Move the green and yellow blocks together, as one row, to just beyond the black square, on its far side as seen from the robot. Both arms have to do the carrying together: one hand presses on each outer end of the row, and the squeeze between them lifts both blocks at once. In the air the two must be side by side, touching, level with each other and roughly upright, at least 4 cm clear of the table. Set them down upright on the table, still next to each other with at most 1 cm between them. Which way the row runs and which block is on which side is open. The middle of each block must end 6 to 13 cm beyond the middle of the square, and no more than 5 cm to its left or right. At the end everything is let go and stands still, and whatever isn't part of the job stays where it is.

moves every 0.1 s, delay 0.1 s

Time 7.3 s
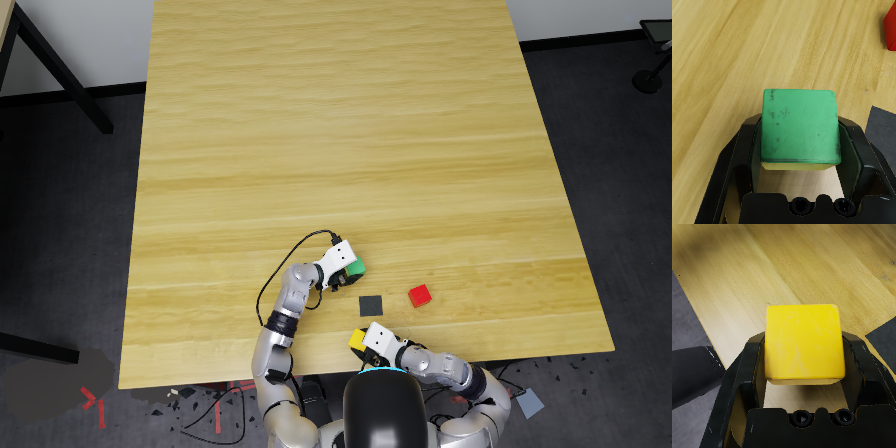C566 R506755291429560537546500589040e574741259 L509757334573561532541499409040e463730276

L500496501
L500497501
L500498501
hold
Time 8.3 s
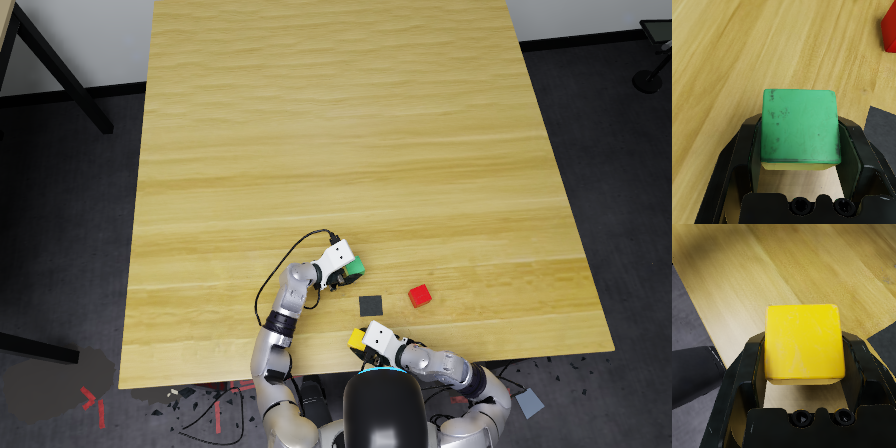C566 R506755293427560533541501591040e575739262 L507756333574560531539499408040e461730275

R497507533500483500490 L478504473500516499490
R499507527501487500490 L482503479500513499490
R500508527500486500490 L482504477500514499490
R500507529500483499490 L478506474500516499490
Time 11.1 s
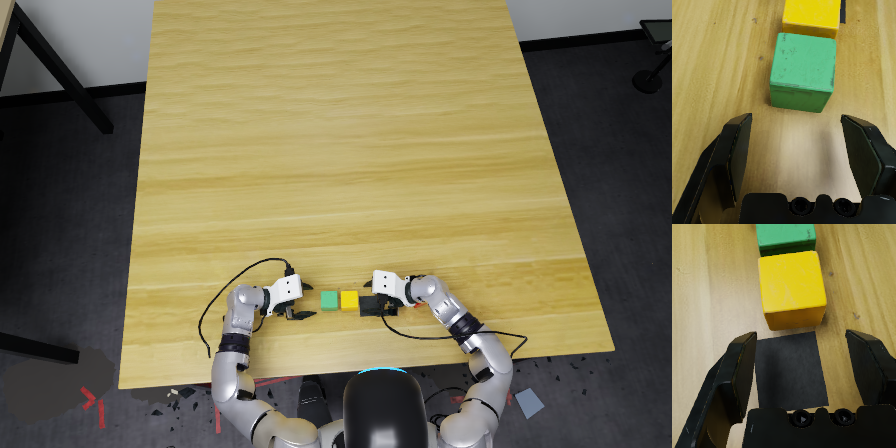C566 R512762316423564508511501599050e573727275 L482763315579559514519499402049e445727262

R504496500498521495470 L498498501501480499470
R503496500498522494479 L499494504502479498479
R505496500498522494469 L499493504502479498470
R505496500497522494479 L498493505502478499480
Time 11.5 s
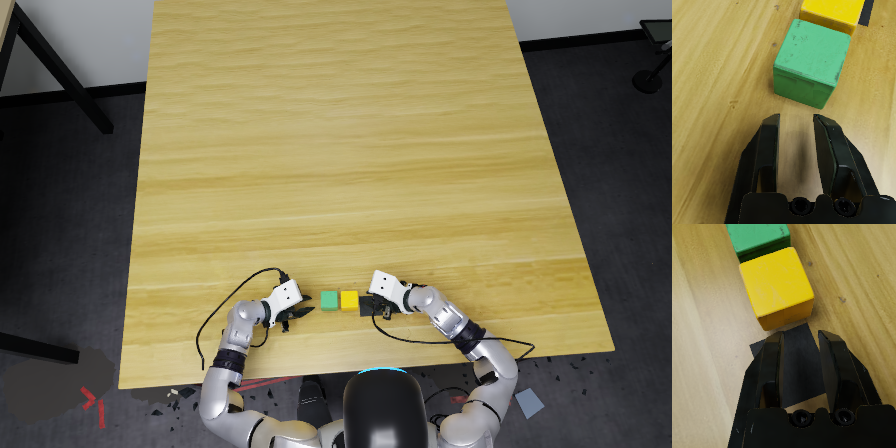C566 R513761316432569526536500593009e574728273 L481764314574559533542497409008e440727255

R504498499498514496492 L499494504502486499493
R503499499498507498500 L500494504502494499500
R503501501 L498495504
L498497502
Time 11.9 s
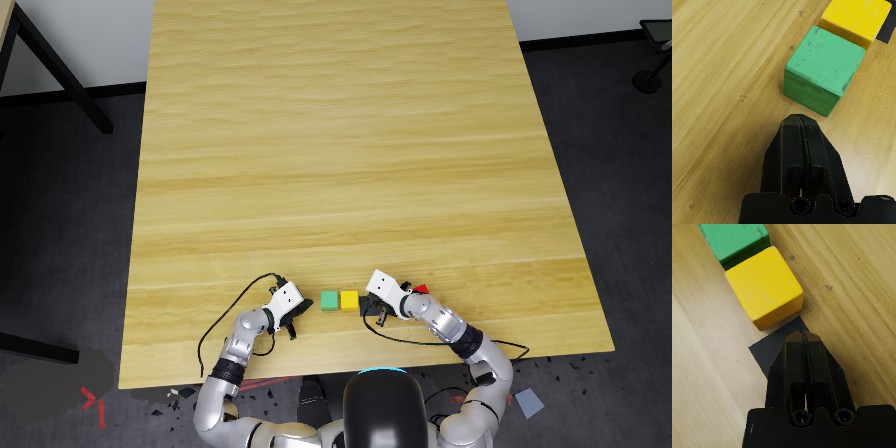C566 R514760316439572533547500588000e573730273 L481763314570558541552498415000e439727251

L498497502
L498498502
L499498501
L499499501
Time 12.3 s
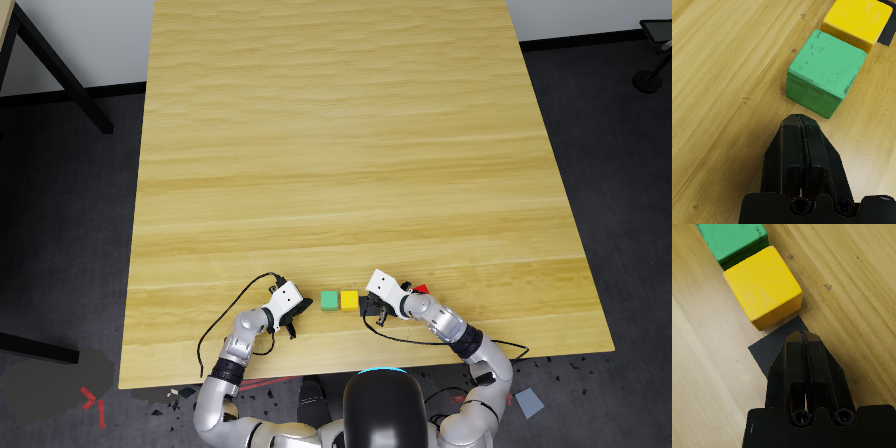C566 R514760316439572533547500588000e573730273 L481762315570558542553499415000e439727251

hold
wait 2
R496502499 L504501500
R491505499 L509502501
R486507499 L515502501
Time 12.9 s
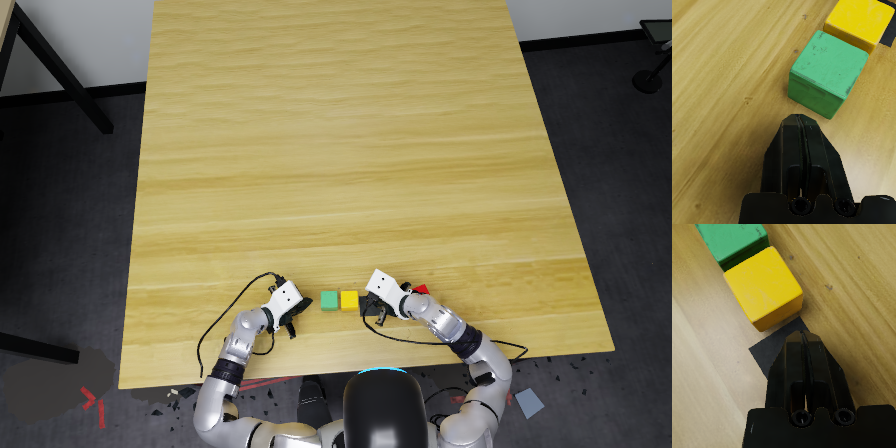C566 R512760316438571533548501588000e572731273 L482762315569557543553499416000e439727252

R484509499 L519503500
R485506500 L518504499
R487503501 L517503498
R491501501 L513502498
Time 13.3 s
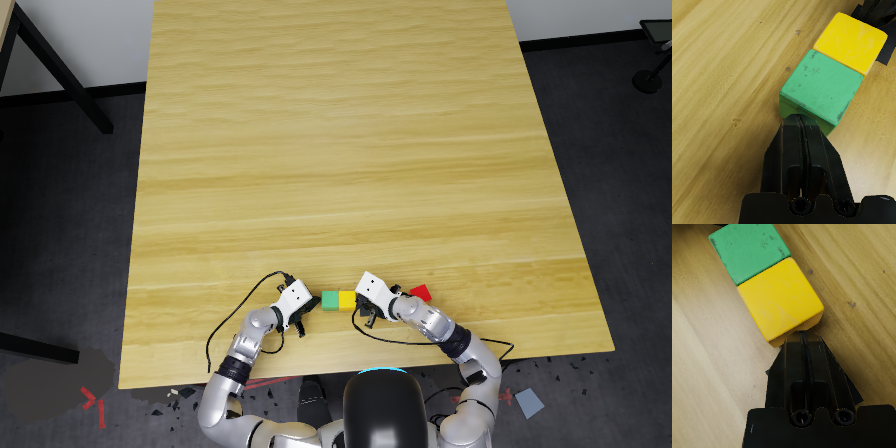C566 R508763316439572533549501587000e568732274 L486763317568558545555500417000e440728253

R490499499 L513501496
R490495498 L512498496500503499500
R490492497501497502500 L512496495500504498500
R491483497501497503500 L512487495500504498500
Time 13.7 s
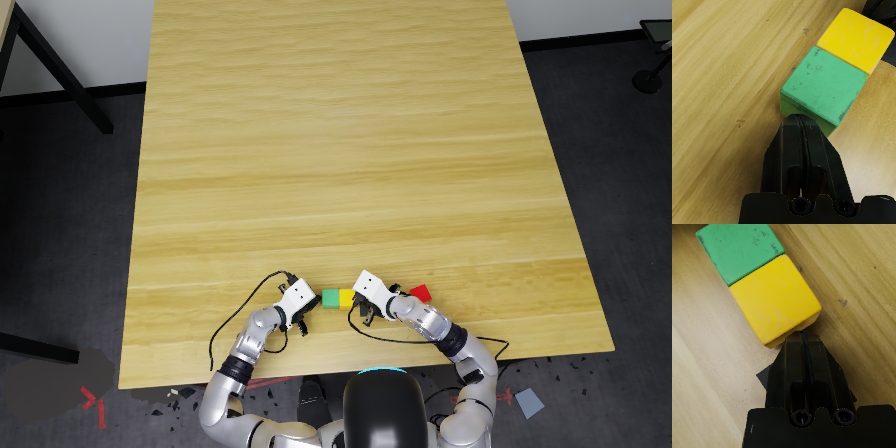C566 R508764317442574535551499586000e567732275 L486763317566559546556501417000e440728254

R491474498501497503500 L512478497500504498500
R492464500502496504500 L513468500500504497500
R494460502501496504500 L515464502500503497500
R496462503501496504500 L517465503500503496500
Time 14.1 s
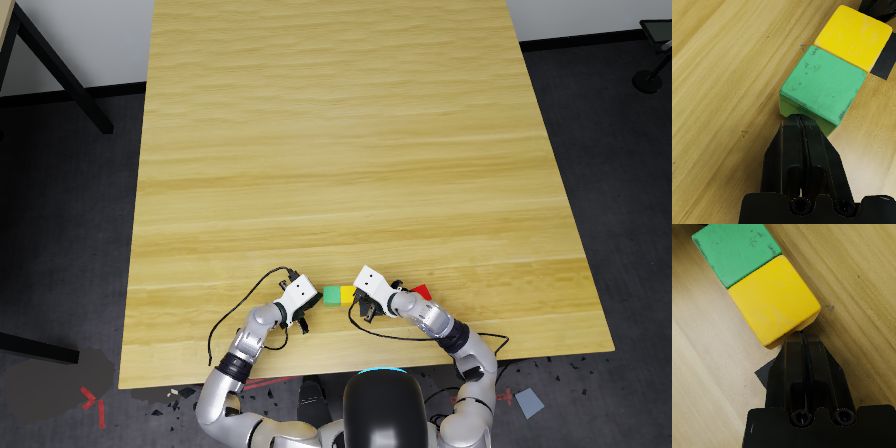C566 R509756318443574536551498586000e566729277 L488755318566560545556501417000e440725256

R497465504500496504500 L518468504500504497500
R495477501500496504500 L516480501499504496500
R492487498500496504500 L513490498499504497500
R490493496500496504500 L511497495499504496500
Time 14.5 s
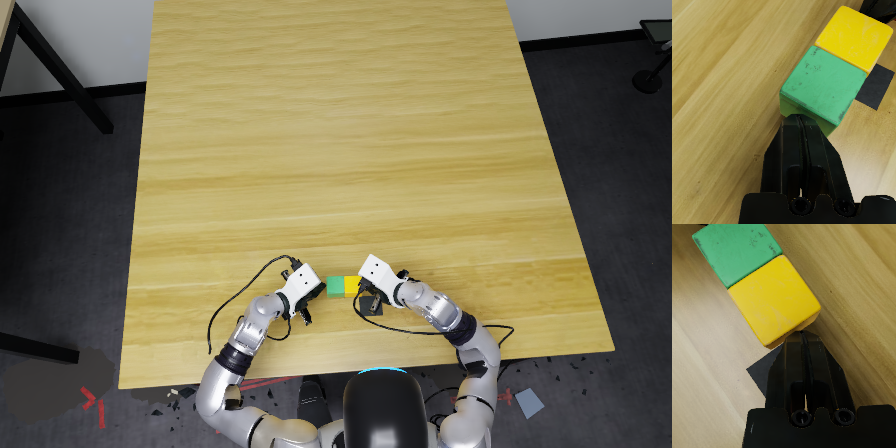C566 R511749320443574535551499586000e567724280 L489748320566560545556501417000e440722259

R490493496501496504500 L511496496500504497500
R490493497501496504500 L511496496500504496500
R490493497501496504500 L511496496500504497500
R490493497501496503500 L510496496500504497500
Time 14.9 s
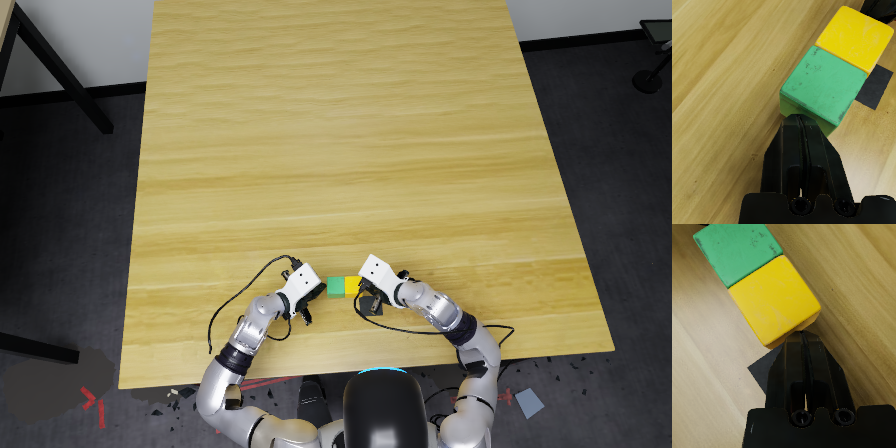C566 R511749320443574535551499586000e567724280 L490748320566560545556501417000e440722259

R490493497501496503500 L509496496500504497500
R490494497501496503500 L510496496500504497500
R490494496501496503500 L510496496501504497500
R490494497501496503500 L510496496501504497500
R490494497501496503500 L510496496501504497500
R490493497501496503500 L510496496501504497500
R494493502501496503500 L514496501501504497500
R498493506501496503500 L518496506501504497500
R507494517502497503500 L525497517500503498500
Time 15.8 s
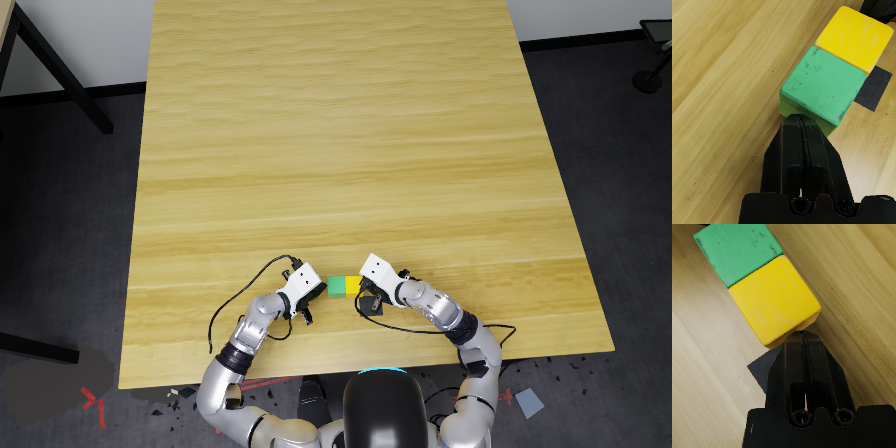C566 R513749322443575535552499586000e568722280 L491747322567559545556500417000e442723262

R511494524501496504500 L531499523500503498500
R508494521502496504500 L526501518499503499500
R508496522502495504500 L524506517499503500500
R510497524503495503500 L528507520499503500500
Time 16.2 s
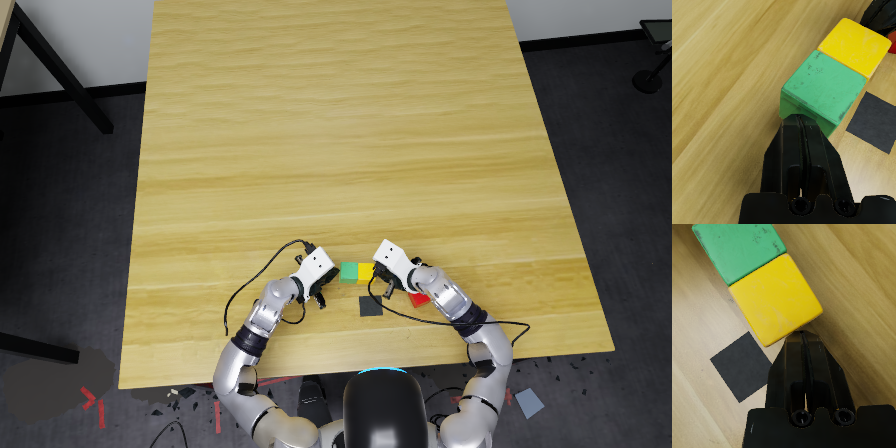C566 R519750329442574534551501586000e570718280 L498747330566559546557501418000e449724269

R508496522503496502500 L526506518500503499500
R505507517503496502500 L522516513499504499500
R502515514503495503500 L520524510500504499500
R500524510503496502500 L517530507501504500500
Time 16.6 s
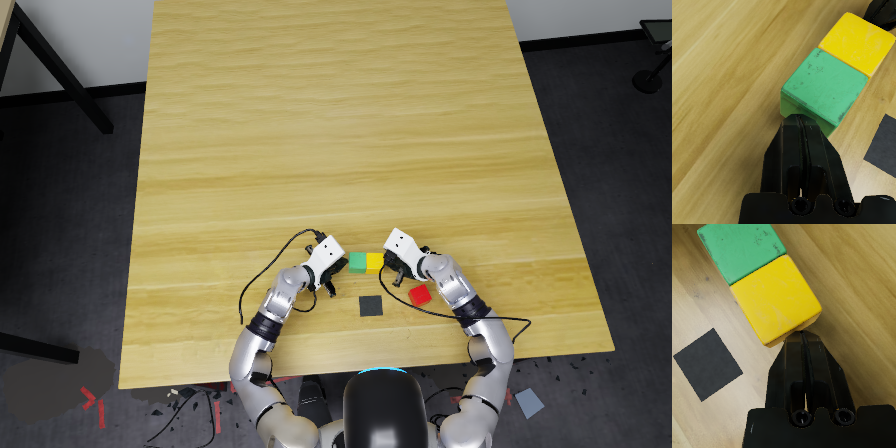C566 R525753336442574534551501586000e570718281 L503753337566559545557498418000e455725274

R496527505502496502500 L514530502502504500500
R493522501502496501500 L511523499502504499500
R493516500502497501500 L509516498502504499500
R492507499502497501500 L510507498502504499500
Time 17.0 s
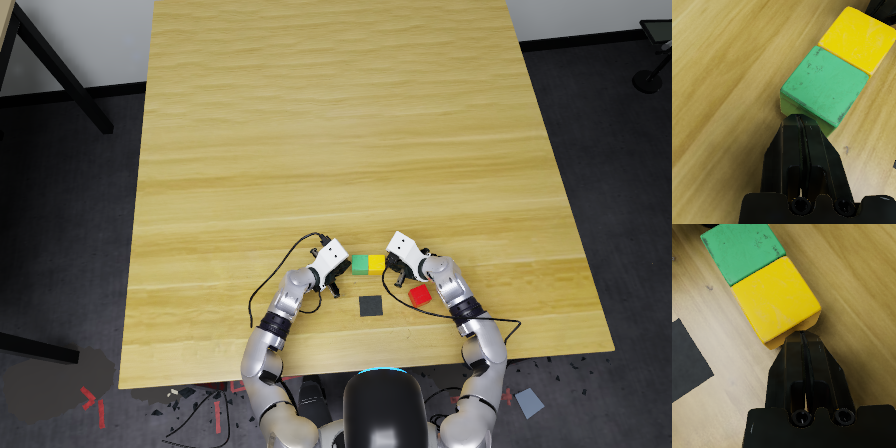C566 R526763338441573534550501586000e568722280 L504763338566560545557499418000e459729275

R492502500501497501500 L510502497502504499500
R497499500501497501500 L506501496501504500500
R502499499501497500500 L501500496501504500500
R507496498501497500500 L495499495500504500500
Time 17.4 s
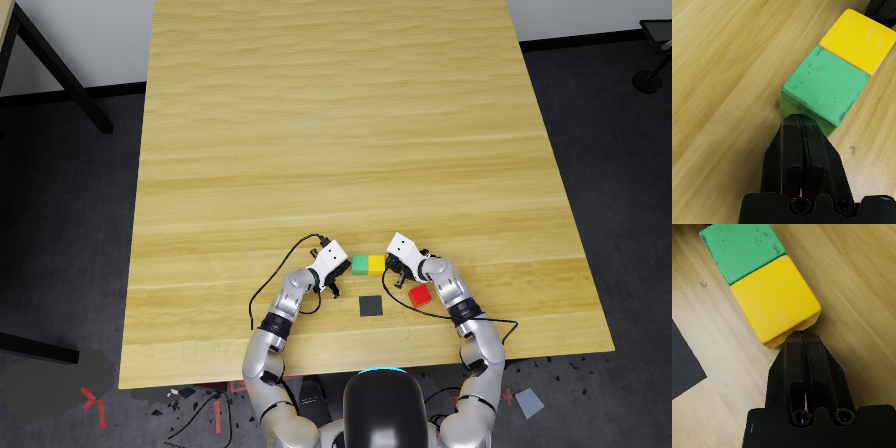C566 R526764338440572534550501587000e568722280 L504763338567558545556499417000e458729274

R514495499 L488497497500503500500
R524488499501499499516 L479489497501501501516
R531483498500501499516 L474481497501500501516
R528474496500501499540 L478472494501500500540
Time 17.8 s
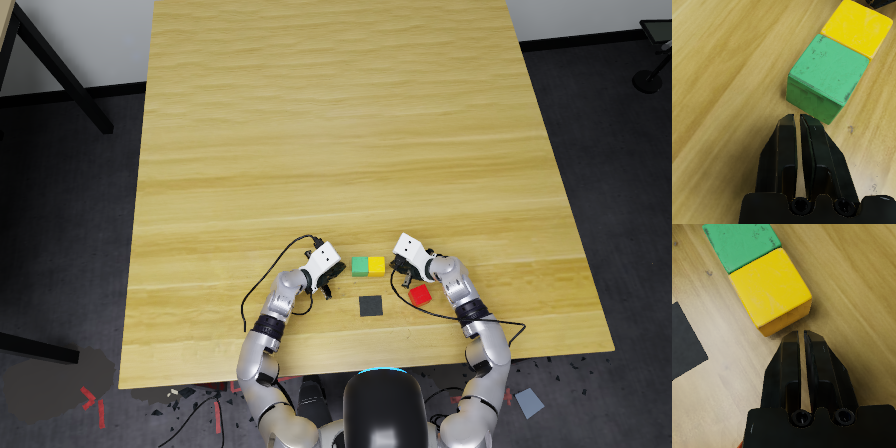C566 R532760337438571533547500588014e571720279 L498761336569558544554500416014e455727273

R520469494500501499535 L485467493500501500535
R514468494500501499540 L490468493500501500540
R510469496500501500539 L493469495500500500538
R506480498500501500527 L497479498500500500526
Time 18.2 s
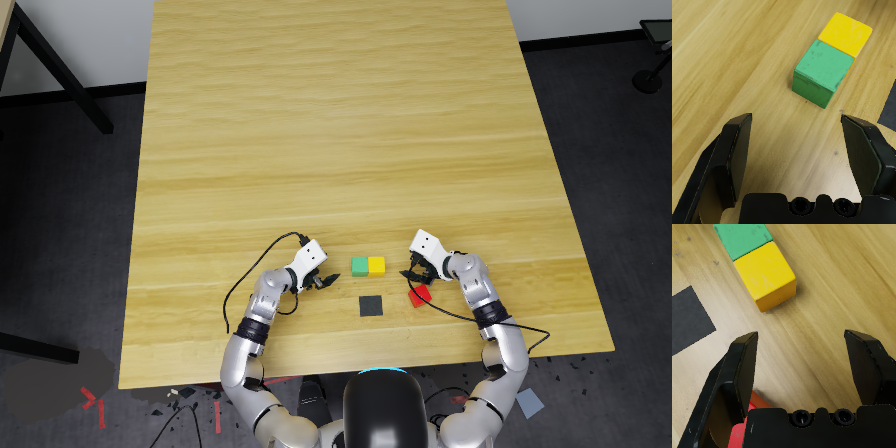C566 R536750335438571532547501589070e576716277 L493750334569558543553499415072e450723271

R505491500500502499511 L498489500500499500510
R504497501 L499497501
R506498502 L499498502
R506498502 L498499502
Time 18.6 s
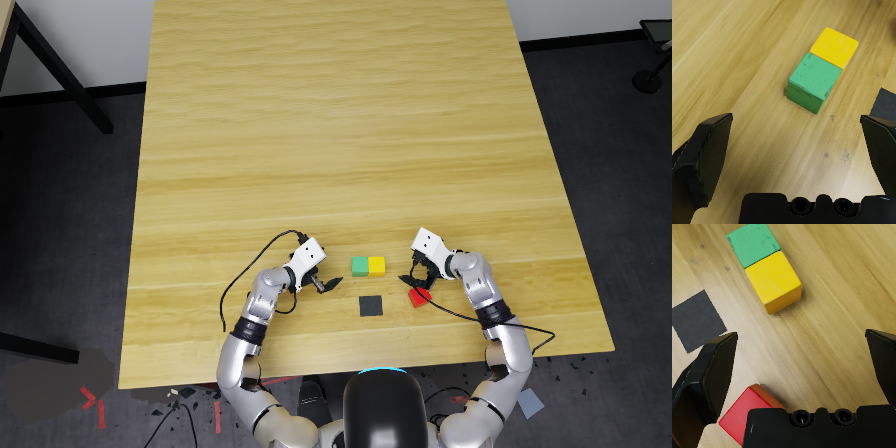C566 R536748334437571531546502589081e577714277 L494747333570557542553498415081e449722271

R506498502 L497500502
R504498502 L498499502
R502499501 L498499501
L498499501
